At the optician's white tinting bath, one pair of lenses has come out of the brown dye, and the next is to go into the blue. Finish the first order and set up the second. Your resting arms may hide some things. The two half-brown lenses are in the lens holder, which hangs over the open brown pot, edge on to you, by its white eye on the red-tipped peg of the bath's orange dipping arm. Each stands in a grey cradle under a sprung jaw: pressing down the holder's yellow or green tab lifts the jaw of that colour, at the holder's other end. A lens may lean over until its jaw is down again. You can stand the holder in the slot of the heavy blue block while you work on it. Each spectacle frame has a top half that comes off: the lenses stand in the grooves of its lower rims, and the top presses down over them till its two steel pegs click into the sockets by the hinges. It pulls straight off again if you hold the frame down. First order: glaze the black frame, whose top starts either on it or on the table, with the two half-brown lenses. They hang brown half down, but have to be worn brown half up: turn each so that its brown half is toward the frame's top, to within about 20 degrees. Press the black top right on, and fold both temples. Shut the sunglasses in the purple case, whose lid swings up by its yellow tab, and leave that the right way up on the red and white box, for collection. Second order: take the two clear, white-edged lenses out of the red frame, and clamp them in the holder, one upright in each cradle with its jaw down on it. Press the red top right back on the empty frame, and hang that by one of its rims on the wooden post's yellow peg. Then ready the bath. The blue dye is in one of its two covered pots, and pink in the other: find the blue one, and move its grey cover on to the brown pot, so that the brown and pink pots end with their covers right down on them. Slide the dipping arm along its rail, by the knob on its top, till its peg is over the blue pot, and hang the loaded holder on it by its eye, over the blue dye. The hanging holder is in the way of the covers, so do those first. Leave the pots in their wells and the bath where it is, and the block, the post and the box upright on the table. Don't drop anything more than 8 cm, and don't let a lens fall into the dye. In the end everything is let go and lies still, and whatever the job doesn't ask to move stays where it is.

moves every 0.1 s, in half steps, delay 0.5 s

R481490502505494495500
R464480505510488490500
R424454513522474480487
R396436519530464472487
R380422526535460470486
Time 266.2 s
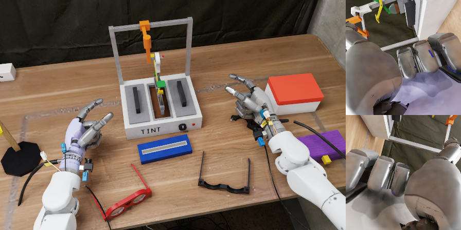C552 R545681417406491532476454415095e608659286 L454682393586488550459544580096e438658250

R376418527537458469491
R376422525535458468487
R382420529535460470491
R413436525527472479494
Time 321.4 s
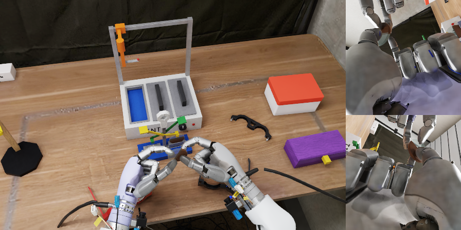C552 R507666348401485493510482402004e581665236 L502668348595480524480520596018e465665215

L444512484
R508506500500500490500 L453514488501502513500
R514514501500502480500 L483512494502504521500
R533528501501504457500 L498504498507510534500
R546540497502504441500 L500500500511512547500
R558538498504506433500 L510516512513514556493
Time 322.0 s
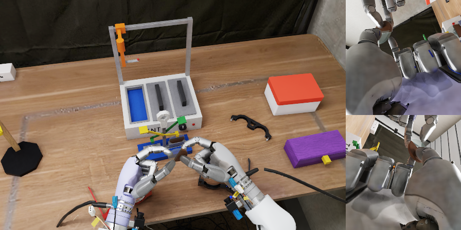C552 R507666348401486493510482402004e582665236 L499668347595479523481520596019e463665215

R558538498504506431500e567480473 L524532521513516556493
R554536497504504433500e563482482 L546558536513518564494
R550536496504504433500 L564578546516522571500
R546534495504504433500 L575590554516522573500
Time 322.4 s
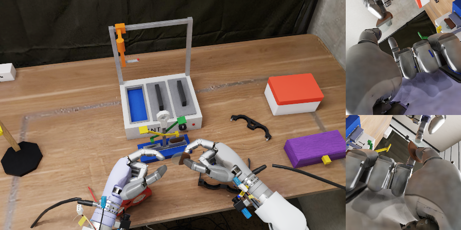C552 R512673349401514494503481402004e589663232 L496670345598501517483512598019e455664217

R542534492504502433500 L580596557516522571500
R538534492503502435500 L579590553515522564500
R536534495503502437500 L577584551514520560500
R529534496503500437500 L557558538511514543500
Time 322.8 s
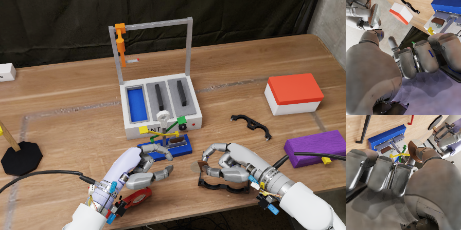C552 R523682349417556498491484402004e599660229 L502680350592539508492498600011e449663225

R527536495503500435500 L542536525506510528500
R524538495502500439500 L518520514501504515500
R522544492500500441500 L509506504
R513534495501500455500
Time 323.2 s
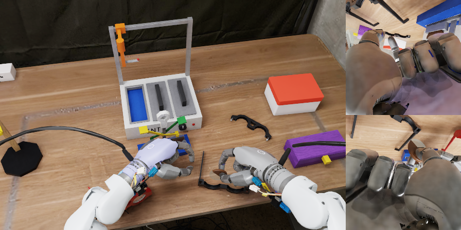C552 R536693349462593502480494402004e605660233 L518702362558581503513487598010e448664243

R501522496499500473500
R498512498499500487500
R494504499
R496500501
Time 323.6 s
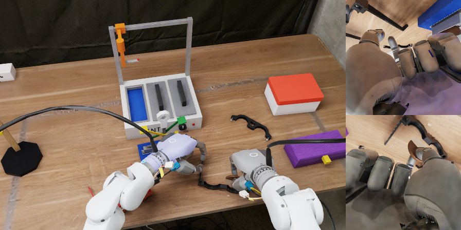C552 R547701349510599505478507403004e604663240 L524707365548588503519486597010e450663250

hold
hold
hold
hold
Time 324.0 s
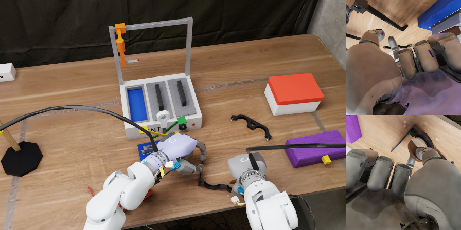C552 R547704348522597504479509403004e601665243 L524707365548588503519486597010e450663250

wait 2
R500510500499502494500 L500520502502500498500
R500520502497504485500 L502538502
R494518501496502491500 L500532500
R492506500e484502497 L502510500
Re492500490 L502496502
L500498502
R504502499
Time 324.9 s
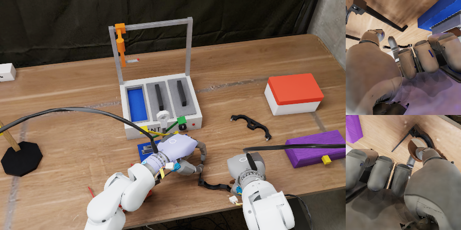C552 R547706348528596503478510403004e599665244 L524711365548587504518485597010e450663251

hold
hold
hold
hold
